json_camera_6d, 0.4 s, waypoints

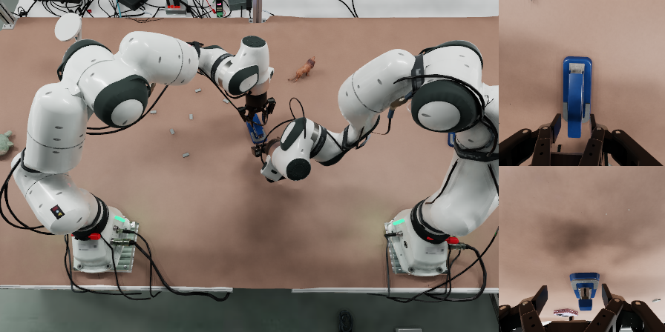R 68 -89 1244, -19 -27 94, -95 28 -11, 81. L 31 -164 1246, 6 57 82, 94 -31 14, 45. Camera 1137, -1 -42 -91
{"right": {"position": [0.068, -0.089, 1.244], "rotation": [0.235, 0.922, 0.308, -0.953, 0.281, -0.113], "gripper": 0.081}, "left": {"position": [0.031, -0.164, 1.246], "rotation": [-0.335, -0.764, 0.551, 0.940, -0.310, 0.143], "gripper": 0.045}}

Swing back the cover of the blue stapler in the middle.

{"right": {"position": [0.064, -0.085, 1.245], "rotation": [0.241, 0.919, 0.311, -0.948, 0.292, -0.126], "gripper": 0.080}, "left": {"position": [0.046, -0.148, 1.236], "rotation": [-0.303, -0.674, 0.674, 0.946, -0.297, 0.129], "gripper": 0.045}}
